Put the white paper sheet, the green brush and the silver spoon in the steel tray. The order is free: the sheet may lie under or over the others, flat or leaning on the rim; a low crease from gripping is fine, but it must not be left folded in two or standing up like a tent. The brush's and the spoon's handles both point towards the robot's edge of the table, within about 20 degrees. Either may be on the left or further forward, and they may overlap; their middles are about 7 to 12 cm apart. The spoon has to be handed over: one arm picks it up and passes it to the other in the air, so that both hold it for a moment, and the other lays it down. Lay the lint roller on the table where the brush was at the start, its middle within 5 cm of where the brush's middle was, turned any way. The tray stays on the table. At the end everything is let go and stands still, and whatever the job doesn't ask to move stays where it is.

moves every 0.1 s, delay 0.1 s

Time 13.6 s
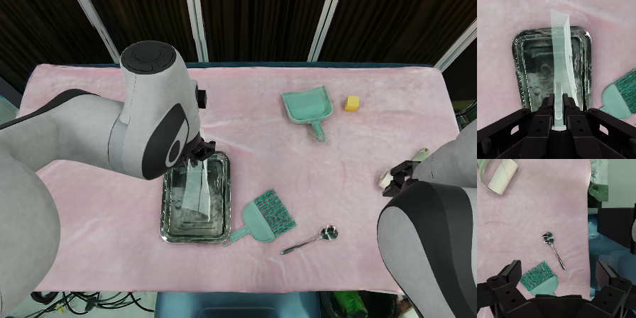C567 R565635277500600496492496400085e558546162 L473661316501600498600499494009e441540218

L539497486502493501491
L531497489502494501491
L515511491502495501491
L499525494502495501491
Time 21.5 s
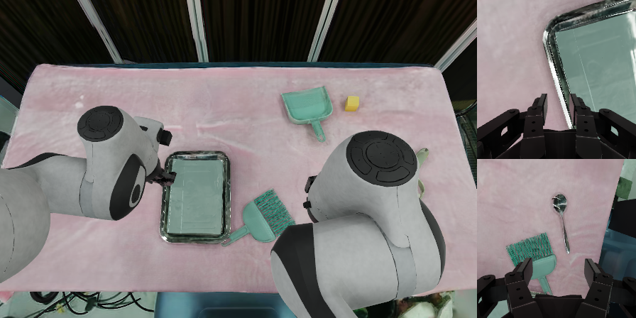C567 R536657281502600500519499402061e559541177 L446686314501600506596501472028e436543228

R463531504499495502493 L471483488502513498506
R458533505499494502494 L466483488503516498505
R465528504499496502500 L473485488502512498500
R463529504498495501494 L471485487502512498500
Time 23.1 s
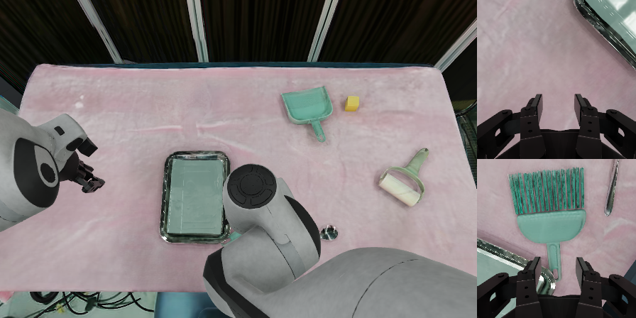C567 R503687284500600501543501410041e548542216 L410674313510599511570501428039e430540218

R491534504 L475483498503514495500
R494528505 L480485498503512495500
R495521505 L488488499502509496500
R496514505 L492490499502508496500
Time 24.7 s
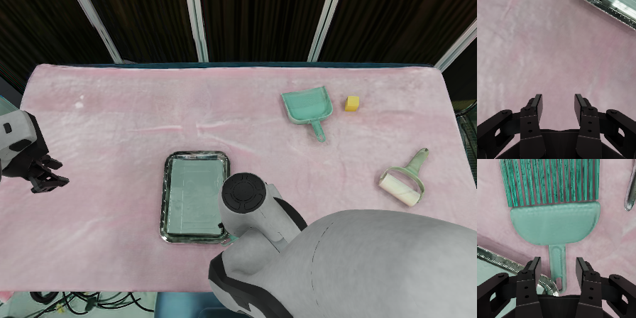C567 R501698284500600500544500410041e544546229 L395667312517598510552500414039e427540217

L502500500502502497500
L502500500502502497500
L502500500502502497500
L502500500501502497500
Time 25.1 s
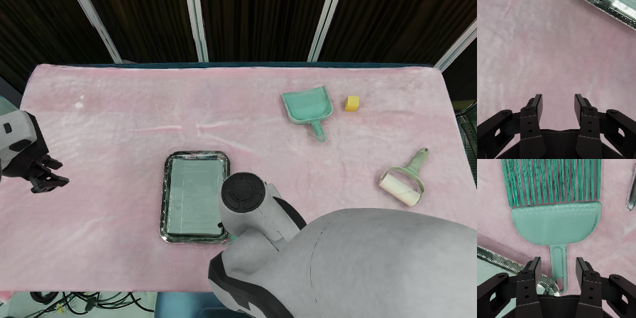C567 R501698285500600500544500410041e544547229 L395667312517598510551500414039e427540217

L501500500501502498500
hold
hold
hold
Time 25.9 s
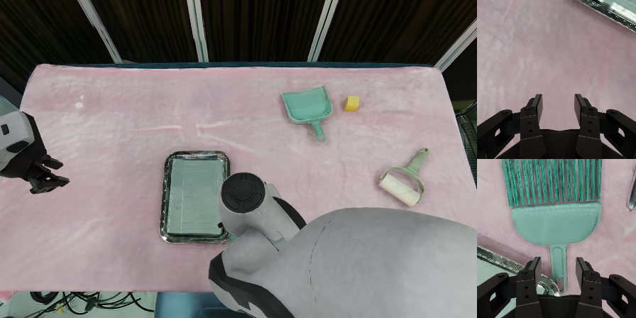C567 R501699285500600500545500410041e544547230 L396667312519598511550500413039e427540217

R501513501499492500500
R500512501499494500500
R500511501499495500500
R500508502500496500500
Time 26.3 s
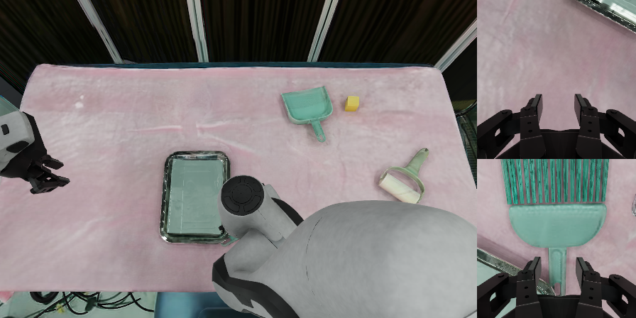C567 R501702284500600500549500413041e543548232 L396667312519598511550500413039e427540217

R500507502
R500505501
R500505501
R500505501
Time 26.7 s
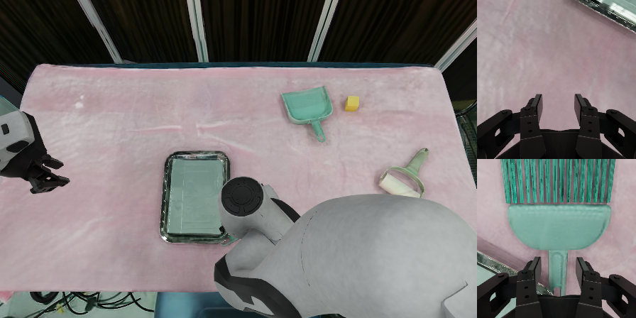C567 R501704285500600500551500414041e543550234 L396667312519598511550500413039e427540217

R500505501
R500505501
R500505501
R500503501500500500493
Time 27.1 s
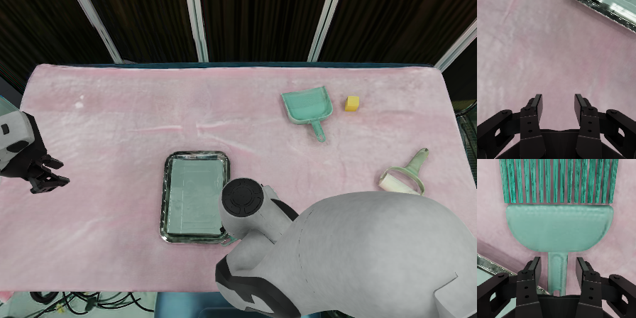C567 R501705285500600500551500414041e542550235 L396667312519598511550500413039e427540217

R499502501500500500493
R499502501500500501494
R500503501
R500503501
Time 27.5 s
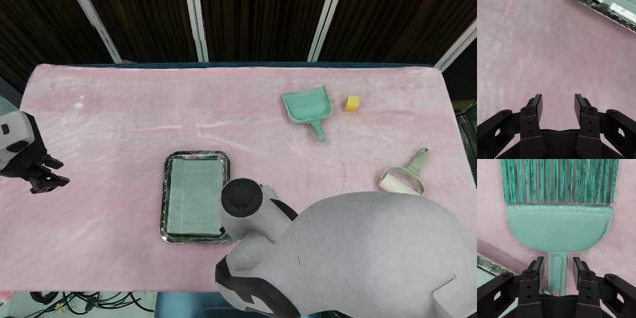C567 R501705285501600500552500414034e542550235 L396667312519598511550500413039e427540217

R500503501
R500503501
R500503501
R500503501
R500503501
R500502501
R500500501
R500499501499501501493
R500497501499501501493
R500497501500501501490
R500496501499501501495
R500496500499500500473
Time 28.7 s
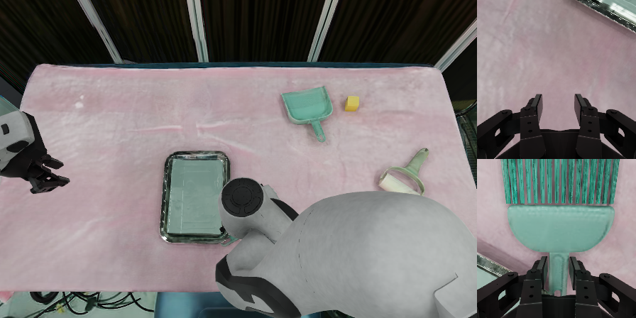C567 R501705285500600501551500414025e542550235 L396667312519598511550500413039e427540217

R500497500499500500477
R499497499499500500477
R499497499499500500478
R499497499
R499497499
R499497499
R500497499
R500497498
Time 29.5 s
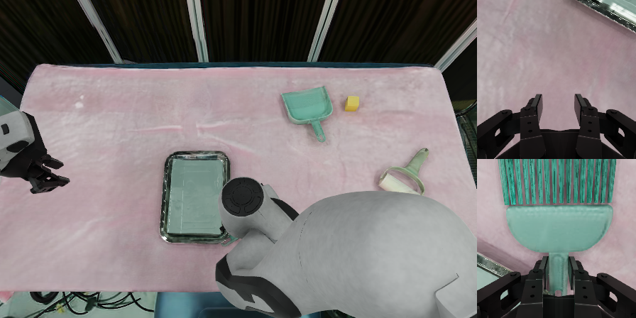C567 R501705285500600501551501414023e542550235 L396667312519598511550500413039e427540217

R506495490
R512493481
R514476478
R516459478
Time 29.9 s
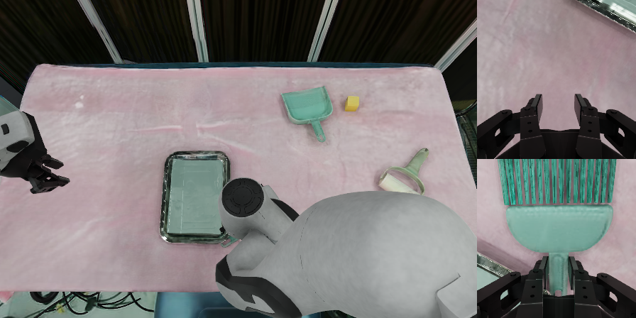C567 R501705284500600500551500414023e543549234 L396667312519598511550500413039e427540217

R513439482500497500490
R511424489501494499490
R504433496503487499490
R498448501503481499490
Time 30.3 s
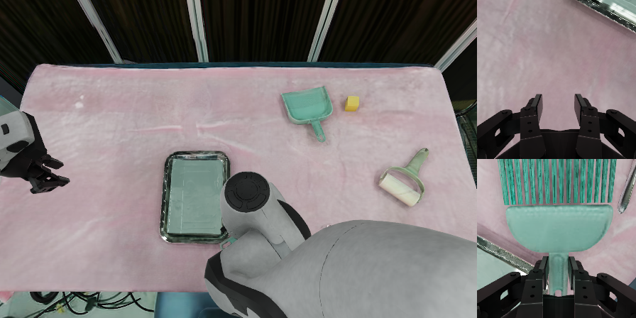C567 R501693282499600498554499416023e546544224 L396667312519598511550500413039e427540217

R492470502502477499490
R488486504500476499490
R483495507499475499490
R480498510498474499490
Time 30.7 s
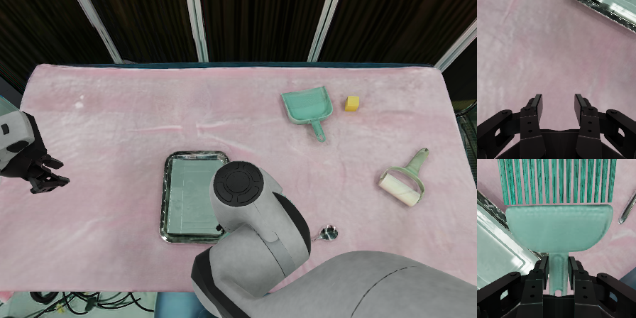C567 R498682284500600501571501429023e548541214 L396667312519598511550500413039e427540217

R478500512498473499490
R477501514499472499490
R478502515499472499490
R478502515499472498490
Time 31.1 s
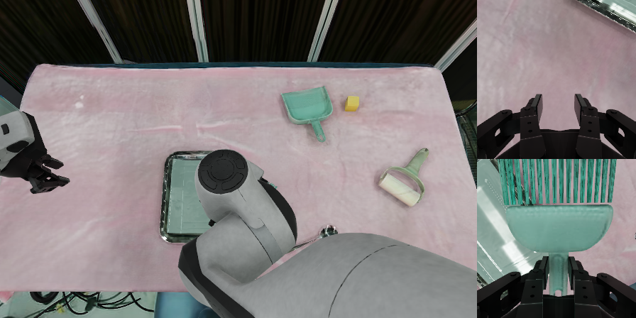C567 R492681288499600501587502450023e546542218 L396667312519598511550500413039e427540217

R478501514499472498490
R478500515499472498490
R478500515500472498490
R478501515500472498490
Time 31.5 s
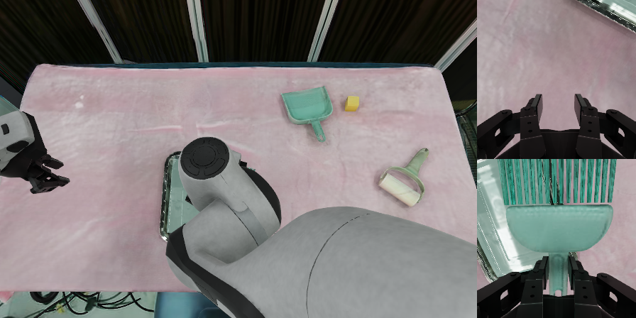C567 R485681293498600500597502475023e545544224 L396667312519598511550500413039e427540217

R478506515500472498490
R478510515499472498490
R483520512499478498490
R488526508499484498490
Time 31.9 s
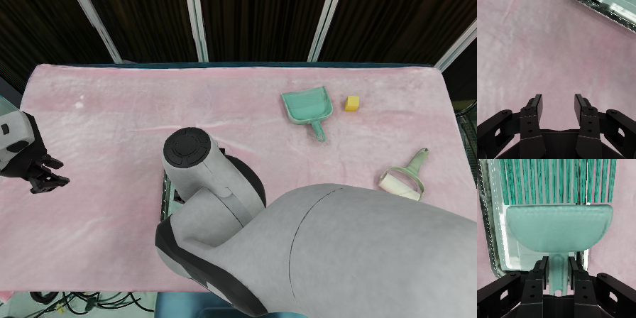C567 R479683297498600500600502501023e543547230 L396667312519598511550500413039e427540217

R493529505500489498490
R495524504500492499490
R498519504501494499490
R500514505502496499490
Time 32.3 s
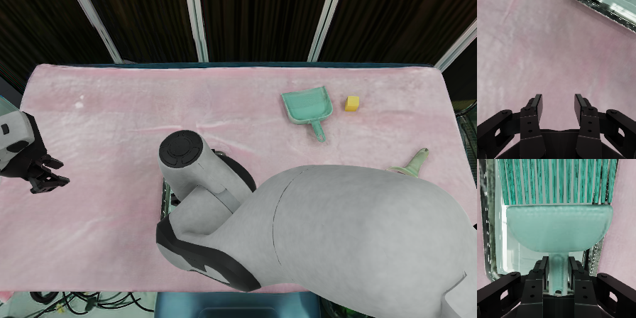C567 R476690298499600498599501510023e541552237 L396667312519598511550500413039e427540217

R501511505502496499490
R501509504502497499490
R501509504502498499490
R500509504502498499490
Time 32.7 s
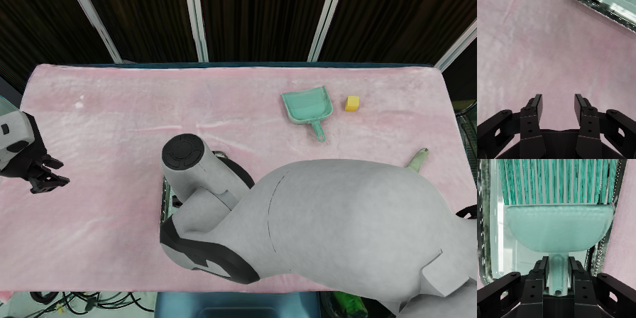C567 R476694298499600498599502512023e540554240 L396667312519598511550500413039e427540217

R500510504502498498490
R500508504502498498490
R500505504502499499490
R500502504
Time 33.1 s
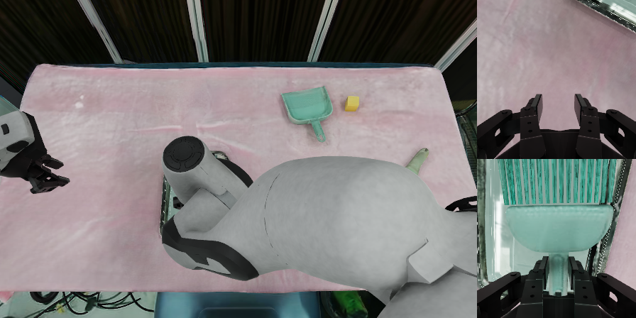C567 R476697298499600497599501513023e540555242 L396667312519598511550500413039e427540217

R501500504503499499490
R501499503503499499490
R501499503503499498490
R502499503502499498490
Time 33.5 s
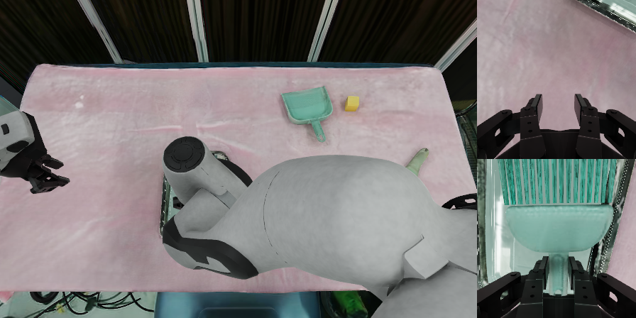C567 R476697298499600498599502513023e539555242 L396667312519598511550500413039e427540217

R502499503
R502499503
R502499503
R502499503
R502499502
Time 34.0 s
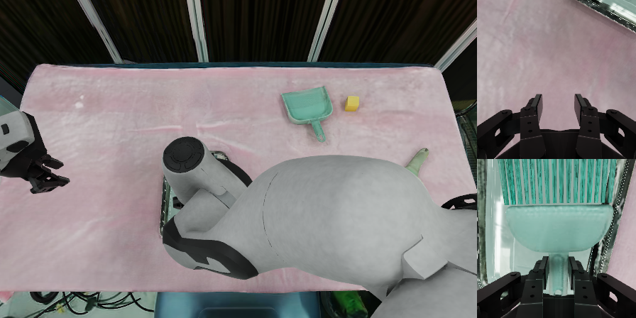C567 R476697299499600498599501514023e539555242 L396667312519598511550500413039e427540217

hold
hold
hold
hold
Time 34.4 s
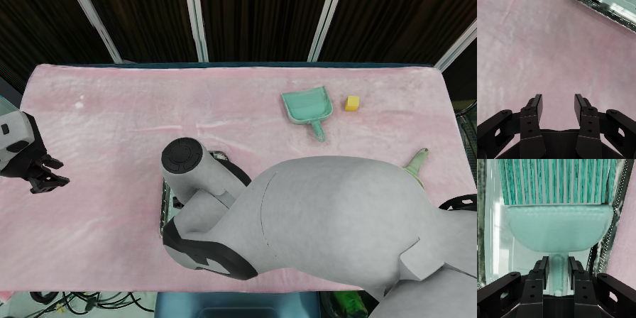C567 R476697299500600499599500514023e539555242 L396667312519598511550500413039e427540217

hold
R501505500
R501511501
R501514501
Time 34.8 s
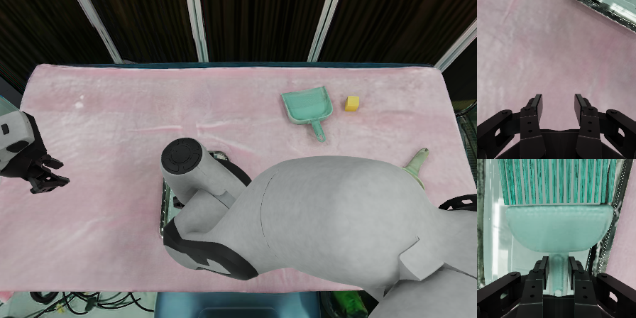C567 R477698299500600500599500514023e539556242 L396667312519598511550500413039e427540217

R499516500
R497514501
R496512502
R496509502
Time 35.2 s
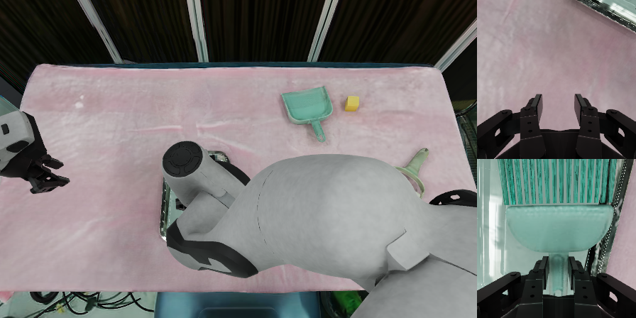C567 R477701299502600499599498514023e538557244 L396667312519598511550500413039e427540217

R497508501
R497507501
R497506501
R498505501501500502517
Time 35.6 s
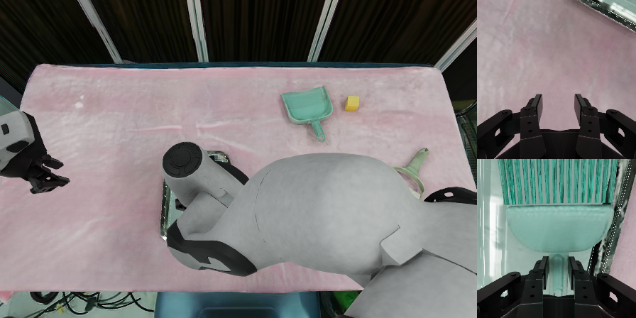C567 R477702299502600499599498514023e537558244 L396667312519598511550500413039e427540217

R498504501501500502517
R498504501501501502517
R498504500500501502509
R498503499
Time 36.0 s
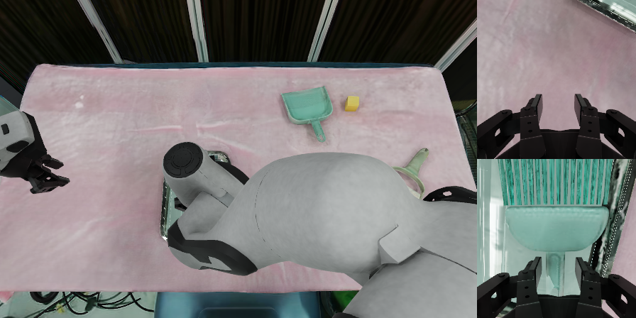C567 R477702300501600500599499514040e537558245 L396667312519598511550500413039e427540217

R498503499
R498503499
R498503499
R498503499
R498503499
R499503499
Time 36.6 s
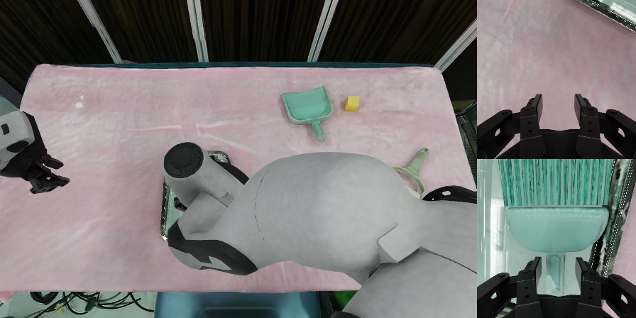C567 R477702300501600500599499514040e537558245 L396667312519598511550500413039e427540217

R503485498499501500500
R506468498499503500500
R519459494496510500500
R533453488493518500500
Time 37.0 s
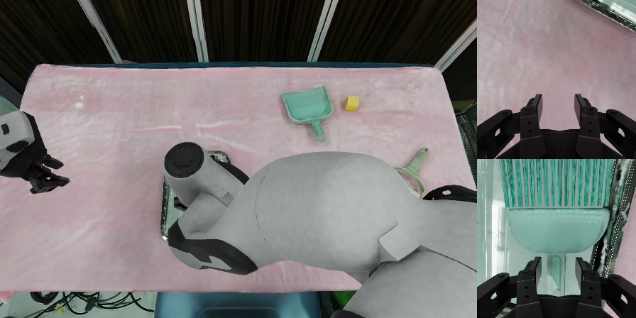C567 R477701300500600500599500512040e538557244 L396667312519598511550500413039e427540217

R545455483491522500500
R552461478490523500500
R542472478492517500500
R540475476492516501500
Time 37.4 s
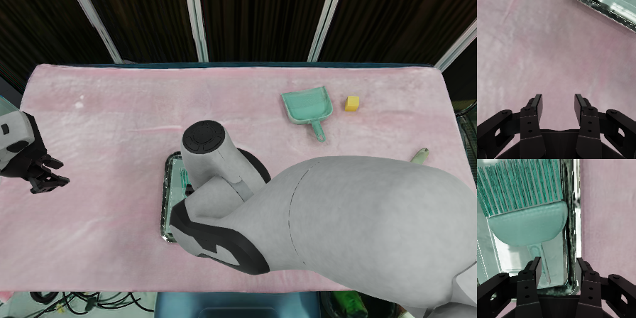C567 R487691300499600493599500490040e544551238 L396667312519598511550500413039e427540217

R539476475492518502500
R531480477493514502500
R536478478493515503500
R539478477492517503500
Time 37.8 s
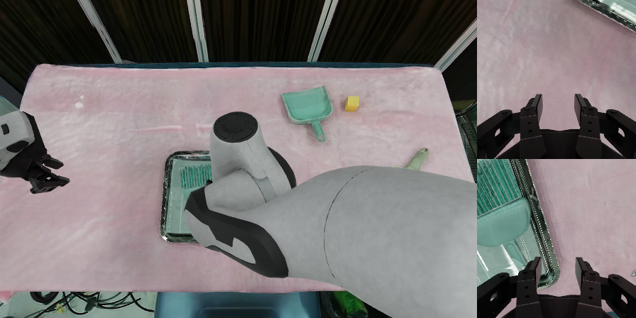C567 R497687297497599487596499472040e547547231 L396667312519598511550500413039e427540217

R531481479493514503500
R535481478493515504500
R538482477493518505500
R531485479494514504500
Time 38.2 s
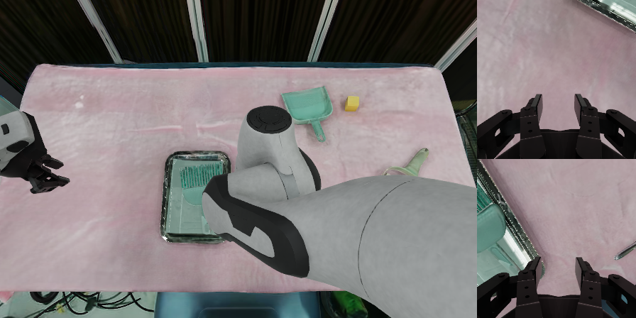C567 R506684294492598481590499456040e550544226 L396667312519598511550500413039e427540217

R536486479495515505500
R538487478494518506500
R529489480495514506500
R534491479495516506500
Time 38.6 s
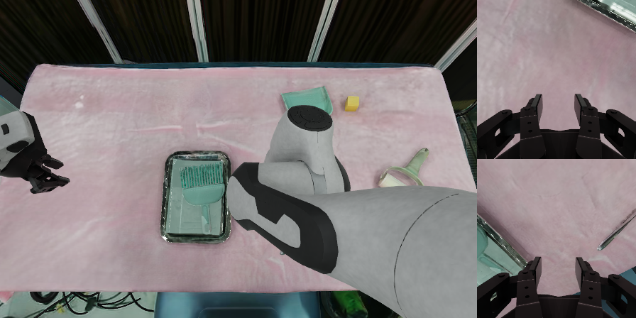C567 R516682291485596477580498441040e553542222 L396667312519598511550500413039e427540217

R536492478495518507500
R528492480496514507500
R532494479496515507500
R534496479496518508500
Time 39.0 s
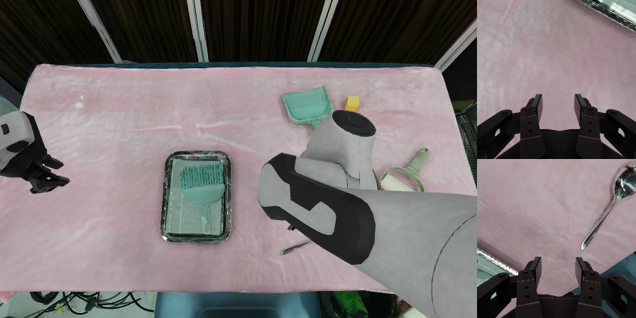C567 R527683288478595476569498428040e555541219 L396667312519598511550500413039e427540217

R526495481497514508500
R530497481498516509500
R532497481498518510500
R524496483498515508500
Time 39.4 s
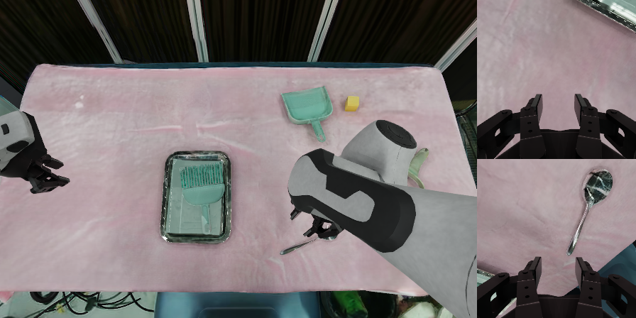C567 R537684285470592477556497417040e558541217 L396667312519598511550500413039e427540217

R522504483499513508500
R515509485500511507500
R511513487500510507500
R509514490501508506500
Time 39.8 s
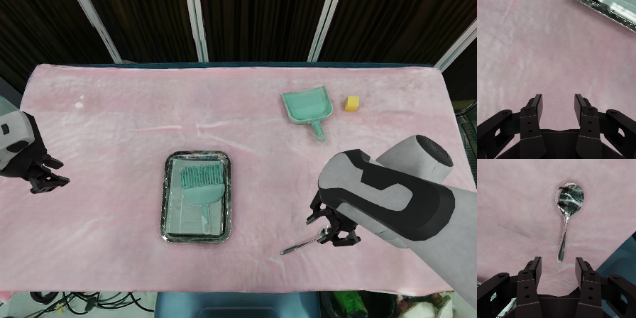C567 R545687282462590479543497410040e560541218 L396667312519598511550500413039e427540217

R504517493501505505500
R500517496501503505500
R497517498501501504500
R496515499502500504500
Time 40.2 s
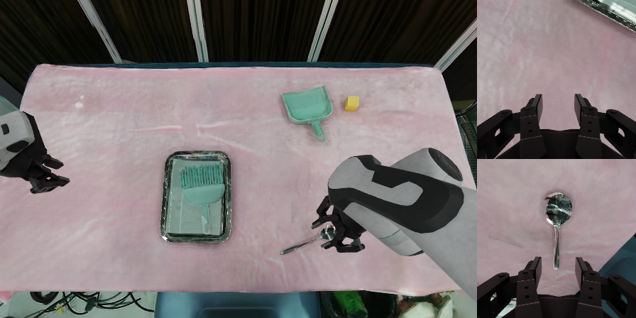C567 R548691280460589480538497408040e561542220 L396667312519598511550500413039e427540217

R495514500502500504500
R495512501502500504500
R495511502502500504500
R494510502502500504500
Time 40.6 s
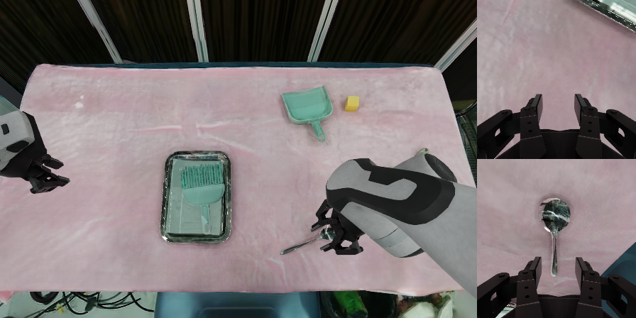C567 R548695279459589480538497408040e562543224 L396667312519598511550500413039e427540217

R494507503502500504500
R494505503502501503500
R494503504502501503500
R494501504502500503500
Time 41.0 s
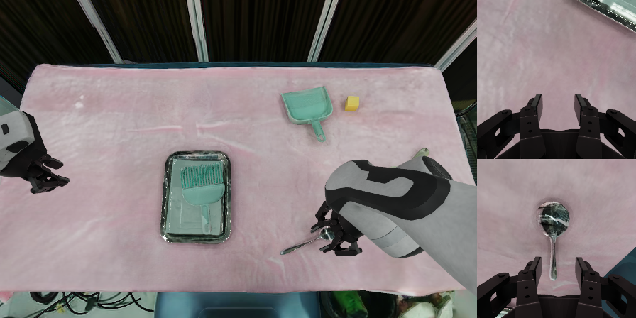C567 R549697279459589480538497408040e563544226 L396667312519598511550500413039e427540217

R493500504502500504500
R493500503502500504500
R493501503502500504500
R493501502502500504500
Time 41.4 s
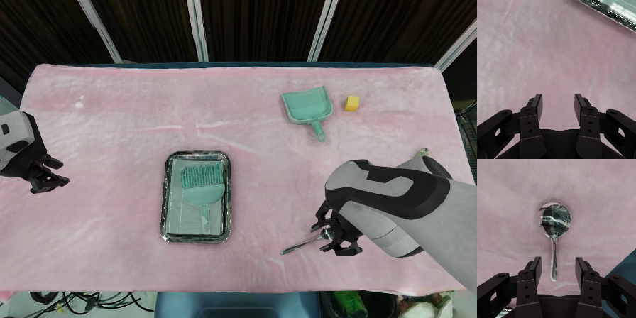C567 R549697279459589480538497408040e563544226 L396667312519598511550500413039e427540217

R493501502502500504500
R493501502502500504500
R493501502502500504500
R493501502502500504500
R494501502501500503500
R495501501
R497500501
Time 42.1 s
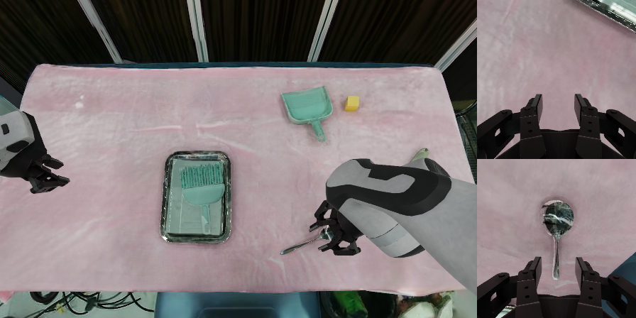C567 R548697279457588482538499408040e563544226 L396667312519598511550500413039e427540217

R498499501
R498499502
R498499501
R498499501
R498499501
R498499501
R498499501
R498499501
hold
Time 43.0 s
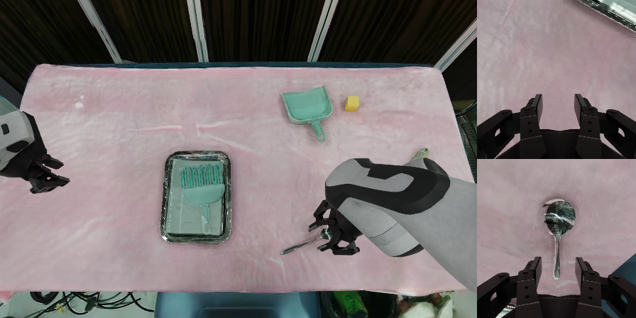C567 R547697279457588482538499408040e563544227 L396667312519598511550500413039e427540217

hold
hold
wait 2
R500504500
R500509500
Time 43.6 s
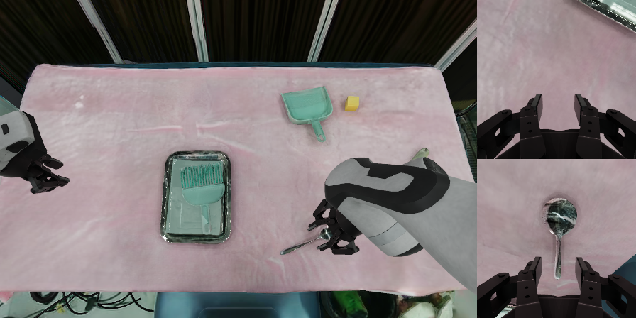C567 R547697280457588482538500408040e563544227 L396667312519598511550500413039e427540217

R500513501
R500515502500501500500
R501514502
R502513502
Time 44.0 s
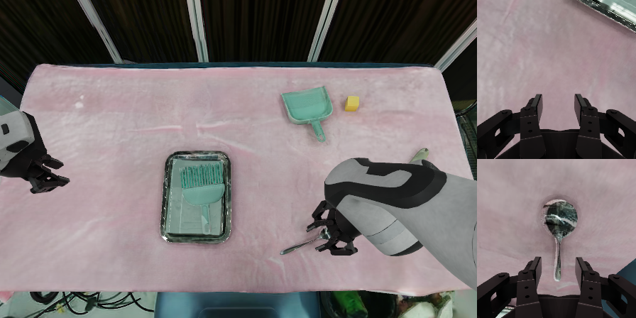C567 R546699279455588481538500407040e563545229 L396667312519598511550500413039e427540217

R502510502
R502508503
R502507503
R502506502
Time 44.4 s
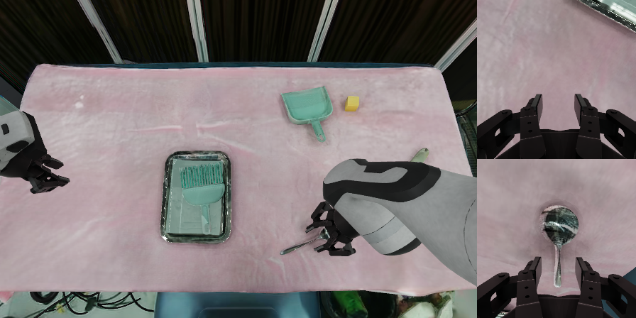C567 R546702279455587481537499407040e564547232 L396667312519598511550500413039e427540217

R502506502
R502507502
R502507502
R502507502
